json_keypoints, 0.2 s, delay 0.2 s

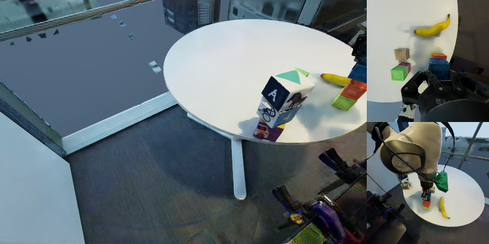R 413 -331 160, -2 0 -100, -95 -30 2, 49. Camera 275 413 539, 56 -27 -78, -50 -86 -6
{"arm": {"points": [415.2, -331.7, 279.8, 445.3, -321.3, 159.2, 379.9, -341.6, 160.5]}}

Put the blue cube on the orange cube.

{"arm": {"points": [396.9, -342.0, 271.3, 410.0, -337.4, 151.2, 383.1, -346.3, 151.3]}}
